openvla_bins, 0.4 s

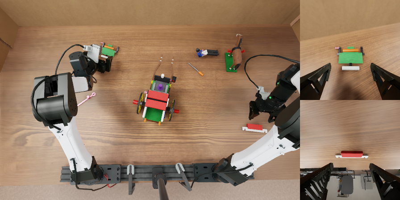R 481 82 745, -6 70 71, 99 12 -4, 84. L -240 -226 871, 30 -68 67, 94 32 -11, 92. Camera 791, 0 -32 -95

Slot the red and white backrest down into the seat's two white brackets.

127 129 128 128 128 128 236 128 128 128 128 128 128 254
